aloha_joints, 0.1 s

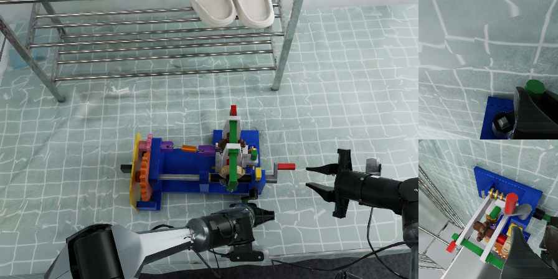R joints -26 67 -34 56 65 31, 240 -240 152, 44 60 -66, -87 9 -49, 29. L joints -69 111 -75 24 43 91, 195 -94 38, 34 -18 -92, 6 98 -17, 14. Camera -8 -1 899, 43 -1 -90, -5 -100 -1
[-1.210, 1.932, -1.315, 0.419, 0.742, 1.588, 0.15, -0.458, 1.170, -0.594, 0.977, 1.141, 0.540, 0.31]

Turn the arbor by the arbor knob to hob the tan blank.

[-1.224, 1.977, -1.347, 0.421, 0.706, 1.584, 0.00, -0.458, 1.170, -0.594, 0.977, 1.141, 0.540, 0.32]
